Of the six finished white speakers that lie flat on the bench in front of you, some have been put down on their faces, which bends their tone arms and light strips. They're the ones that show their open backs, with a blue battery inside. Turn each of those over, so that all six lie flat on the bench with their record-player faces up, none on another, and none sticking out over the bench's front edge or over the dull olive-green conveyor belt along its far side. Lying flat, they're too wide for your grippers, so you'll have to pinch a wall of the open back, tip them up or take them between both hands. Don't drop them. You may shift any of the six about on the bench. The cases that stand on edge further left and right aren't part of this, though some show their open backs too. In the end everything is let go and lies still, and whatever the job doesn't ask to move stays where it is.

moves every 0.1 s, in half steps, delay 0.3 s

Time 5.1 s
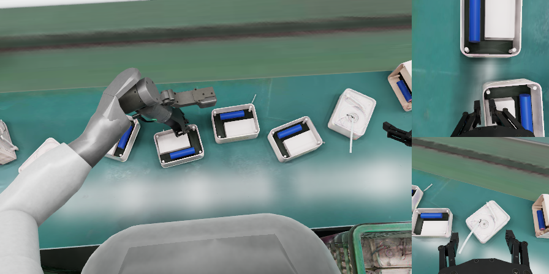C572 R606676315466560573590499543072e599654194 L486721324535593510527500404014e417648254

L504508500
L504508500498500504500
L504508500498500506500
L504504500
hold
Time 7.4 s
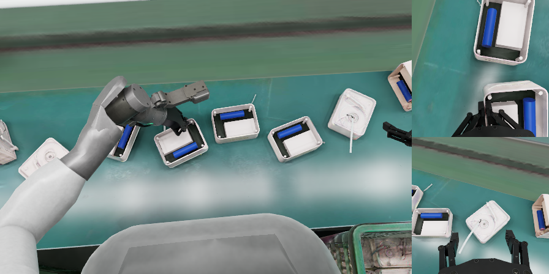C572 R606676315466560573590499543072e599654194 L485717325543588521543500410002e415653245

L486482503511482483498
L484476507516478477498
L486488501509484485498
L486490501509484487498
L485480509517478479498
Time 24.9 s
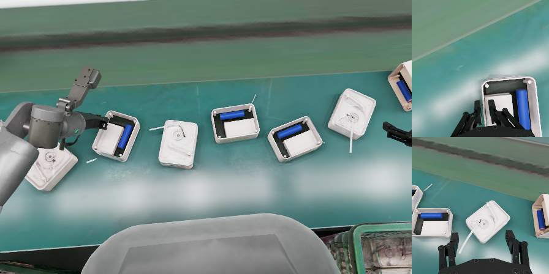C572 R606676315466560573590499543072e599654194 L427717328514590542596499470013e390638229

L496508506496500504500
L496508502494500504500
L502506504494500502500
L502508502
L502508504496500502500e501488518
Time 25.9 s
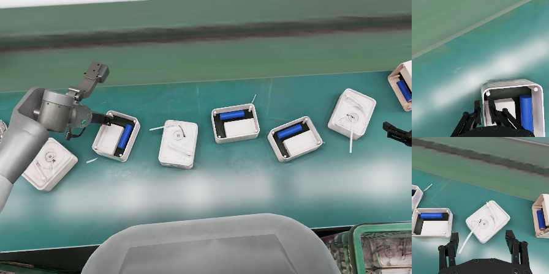C572 R606676315466560573590499543072e599654194 L428722330510594533596500470013e393636239

L502508502e503486520
L500506502498500502500e497480518
L492502501
L494500502
hold
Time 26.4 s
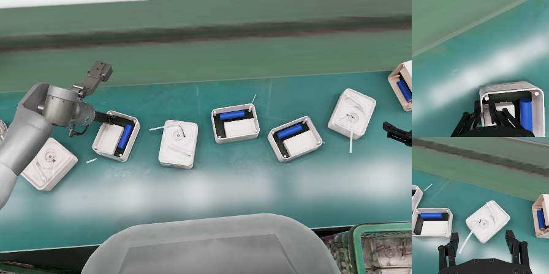C572 R606676315466560573590499543072e599654194 L429724330510595528596499470013e395636242

hold
L498500500500500500486
L498500500500500500486
L498500500500500500495
L498498502
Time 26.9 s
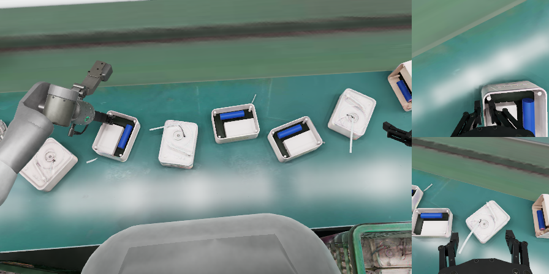C572 R606676315466560573590499543072e599654194 L428724330509596528595500470009e394634243

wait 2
L500486502508498499498
L500474502518496495498
L500470500520494493498
L498480496514496495498
L500478498516496495498
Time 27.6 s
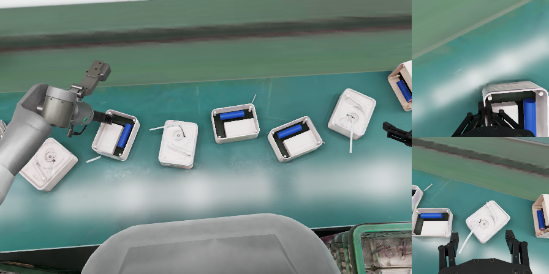C572 R606676315466560573590499543072e599654194 L428722331509594532596500471002e393634241

L498472500522494493498
L498474498522494493498
L496476498524492494498
L498474498528492494498
L498484496518496497498
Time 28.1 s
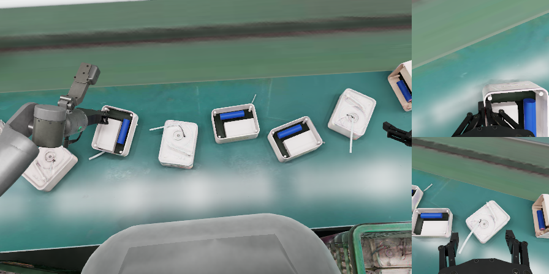C572 R606676315466560573590499543072e599654194 L427716331512586549597500476002e387631232

L498484496520494495498
L496474502532492494498
L492480493532492494498
L494484494532490494498
L494486494532490496498
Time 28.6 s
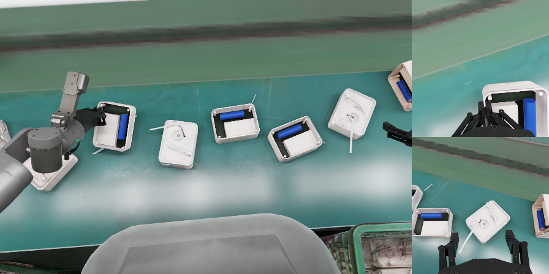C572 R606676315466560573590499543072e599654194 L426709332512571569598500482002e384629223

L499492492532492496498
L497494492532492496498
L497500492532490496498
L496502494532490496498
L498504494532490496498
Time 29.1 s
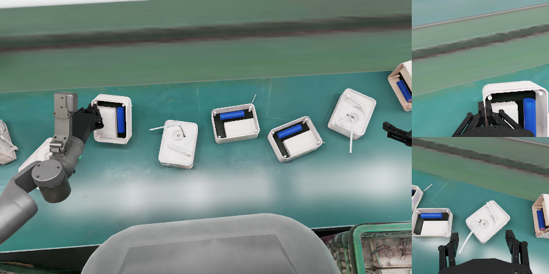C572 R606676315466560573590499543072e599654194 L425703333508544589600500491002e383630216

L496506496532490498498
L498510496532490500498
L496512496532490500498
L496514496532490498498
L496514498528490500498
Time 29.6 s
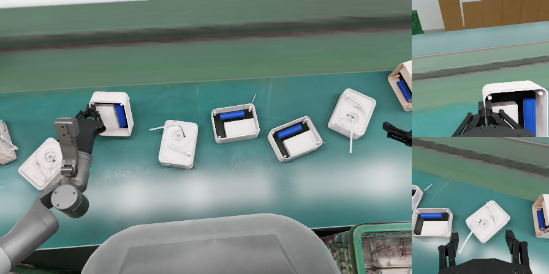C572 R606676315466560573590499543072e599654194 L424702332501513599600500499002e389641215

L496512500524492502498
L494508502522492501498
L494506502512494501498
L496504502
L496502500
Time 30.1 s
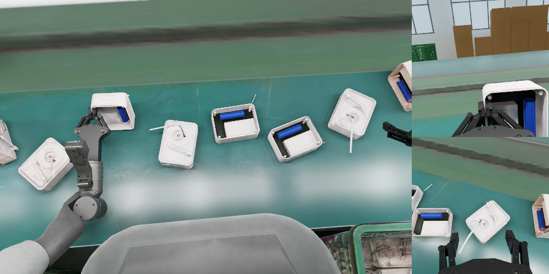C572 R606676315466560573590499543072e599654194 L424704332494486599600500506002e401654217

L496502500
L496502500
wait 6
L500502496490500499514
L501504492482500499507
L503500488480502497500
L508496495488502497500
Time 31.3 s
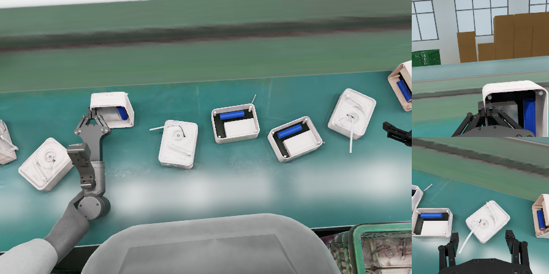C572 R606676315466560573590499543072e599654194 L423704332492484598600500508003e404656218

L508496495486502499500
L507502492480502497500
L507496492480502497500
L511498493474504496500
L508500495470502496500
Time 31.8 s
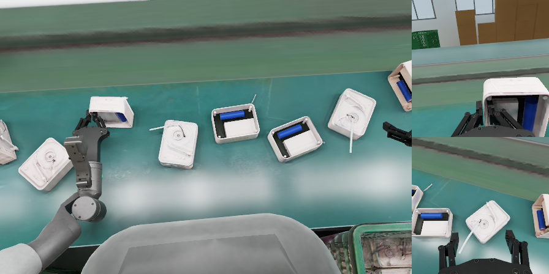C572 R606676315466560573590499543072e599654194 L422706330491501600600500509008e397650215

L508494499470502498500
L508490503470502496500
L505486508470502496500
L505486510470502496500
L505486512470502496500
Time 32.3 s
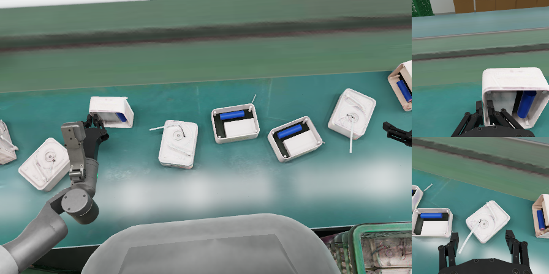C572 R606676315466560573590499543072e599654194 L422709328491530595600500509008e389641214

L505486512472502496500
L503484512486502499500
L503484510
L502492504
L504494504
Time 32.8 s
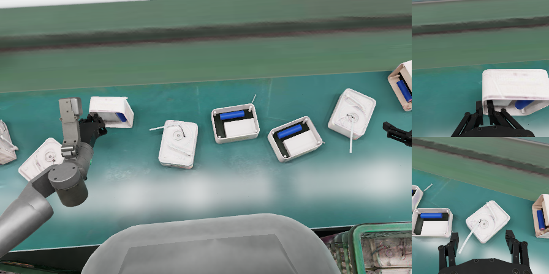C572 R606676315466560573590499543072e599654194 L423709328493556582600500508008e385634217

L504494502
L504494502
L504494502
L502496502
L502496502
L502496502
L502496502
L502496502
L502496502
L502496502
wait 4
L500500502500500500491
L500500502500500500491
L501500490514500501500
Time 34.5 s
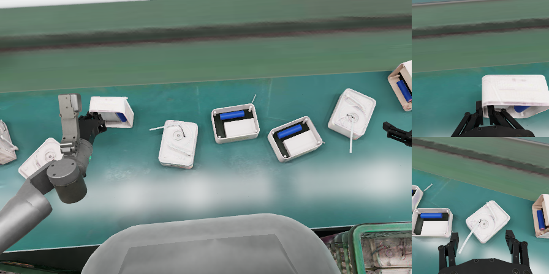C572 R606676315466560573590499543072e599654194 L423708329493556582600500508008e385634217

L501500480526500502500
L502514466520500501500
L500514470518500501498
L502512476520500501498
L501514478518498501498
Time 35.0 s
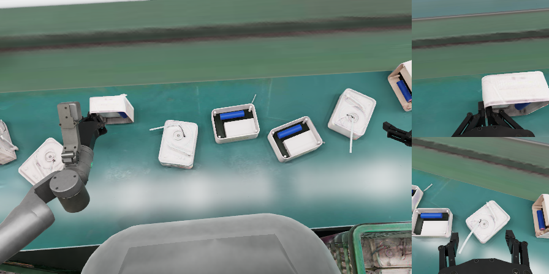C572 R606676315466560573590499543072e599654194 L423706328493545589600500508002e385635215

L501512480516498501498
L501510482514500501498
L501512484512500501498
L499512486512500501498
L501510486512500501498
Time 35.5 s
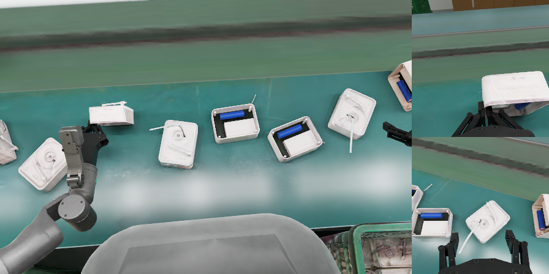C572 R606676315466560573590499543072e599654194 L424707323493528596600500508002e388638212

L499510488510498503498
L501510488508498501498
L501508490506500500498
L501506492506500500498
L501506492508500501498
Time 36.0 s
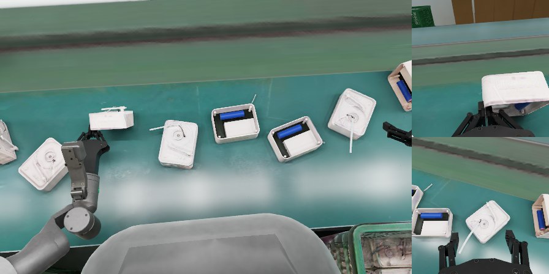C572 R606676315466560573590499543072e599654194 L424708320492517598600500508002e390642210

L501508490510500501498
L499510490508498501498
L501510490508498501498
L503508490510500501498
L501508490508500501498
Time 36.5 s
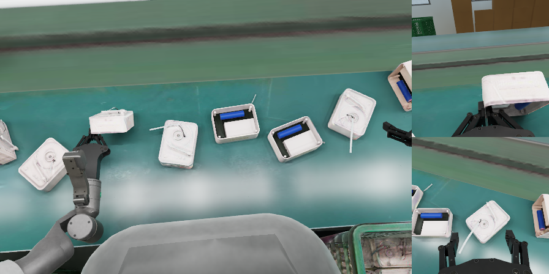C572 R606676315466560573590499543072e599654194 L424709319493508599600500507002e393646210

L499508490508500501498
L501506492
L498506496
L500504498
hold
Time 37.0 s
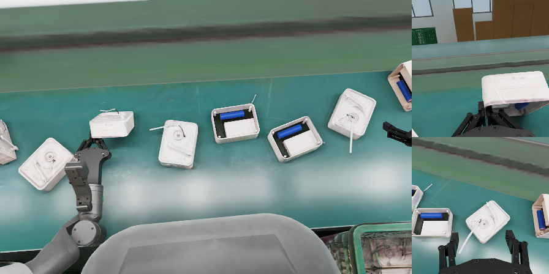C572 R606676315466560573590499543072e599654194 L424709317493500600600500507002e396649209

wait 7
L501512490492498499514
L501520482486500499512
L501520478484500499509
L501508486490500499500
L503510486490500499500
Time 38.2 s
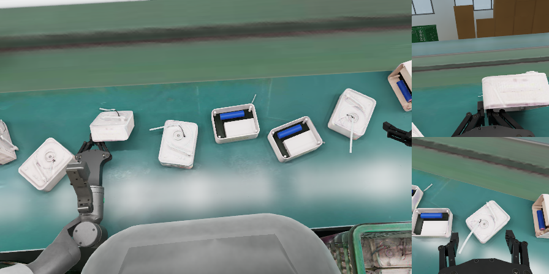C572 R606676315466560573590499543072e599654194 L424712315492504600600500508008e396649209

L501516484486500499500
L501516482484502497500
L503516484486502497500
L503508490492500499500
L503510488490500499500
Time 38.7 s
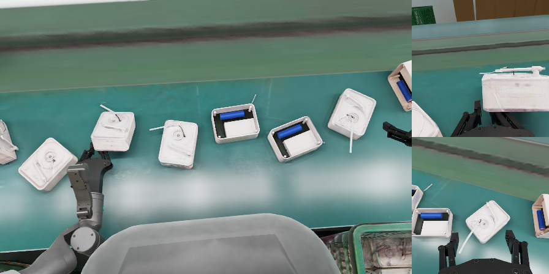C572 R606676315466560573590499543072e599654194 L424718310492517598600500508013e393646207

L501514486486500499500
L503516484484502497500
L503516484484502497500
L503508490490500499500
L503508488486500499500
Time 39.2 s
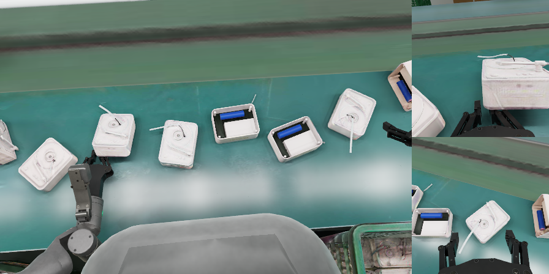C572 R606676315466560573590499543072e599654194 L425723306492530595600500508013e391643207

L503512482480500497500
L503510482480500497500
L503504492488500499500
L503498490484502499500
L503502480476502496500
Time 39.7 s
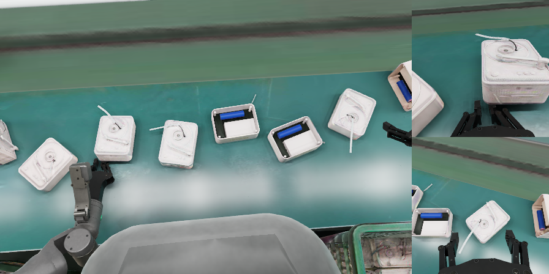C572 R606676315466560573590499543072e599654194 L425728301492545589600500508013e388639206

L504500476478500499500
L501500478480500499500
L501492480482500499500
L501482480484500499500
L501478488490500499500
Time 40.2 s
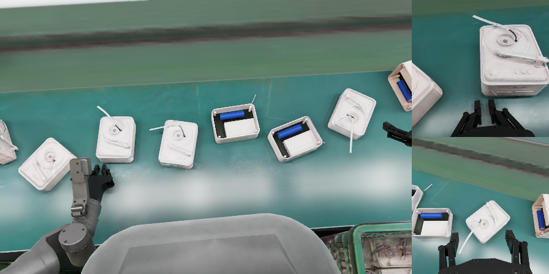C572 R606676315466560573590499543072e599654194 L426729297493559581600500508013e385634207

L500468504
L499466508500500500500
L499462508498500498500
L499462508
L499462510
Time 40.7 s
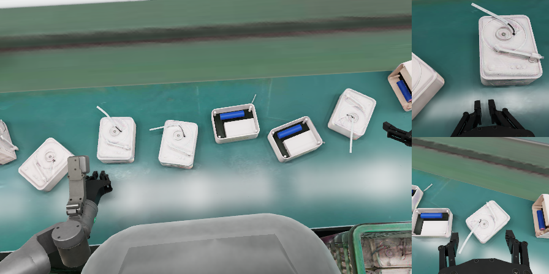C572 R606676315466560573590499543072e599654194 L426725292494569572600500508013e382627207

L500464506500500500500
L498462506
L499462508500500500500
L499476508
L499486508
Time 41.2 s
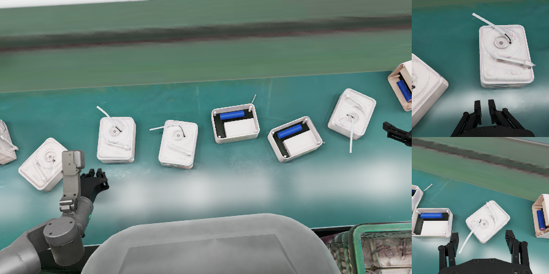C572 R606676315466560573590499543072e599654194 L426719292495571571600500508013e380622207

L498492506
L500492506
L500494506
L500494506
L500494506
L500494506
L500494506
L500494506
L500496504
hold
